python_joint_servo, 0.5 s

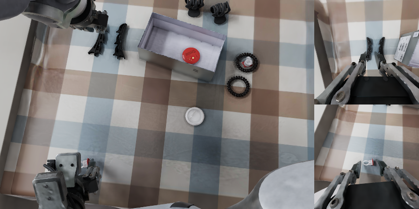R joints -20 90 -87 78 101 14 66, 280 142 23, 48 13 -86, 26 -97 0, 47. L joints -5 -72 83 -51 -125 27 -30, 591 148 58, 25 -2 -97, -5 -100 0, 24. Camera 247 -39 745, 25 4 -97, 11 -99 -1
right.servo_j([-0.358, 1.566, -1.525, 1.358, 1.771, 0.236, 1.160])
right.gripper.move(0.047)
left.servo_j([-0.087, -1.263, 1.456, -0.890, -2.181, 0.471, -0.515])
left.gripper.move(0.024)

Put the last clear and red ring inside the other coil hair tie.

right.servo_j([-0.393, 1.560, -1.488, 1.339, 1.731, 0.205, 1.157])
right.gripper.move(0.022)
